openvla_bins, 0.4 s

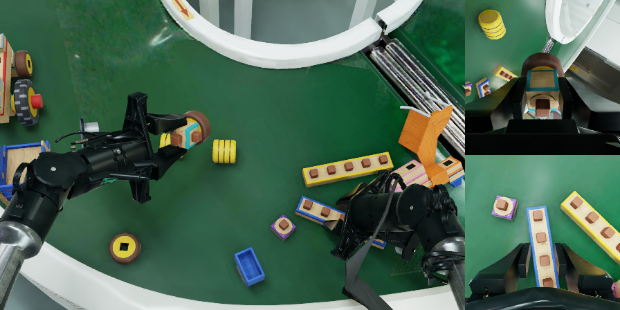R 174 103 1049, -39 12 91, 54 -77 34, 33. L -77 -32 932, 67 -30 68, 3 -90 -43, 31. Camera 1019, 0 -43 -90

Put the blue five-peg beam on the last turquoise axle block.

129 127 131 129 128 128 0 128 128 128 128 128 128 0
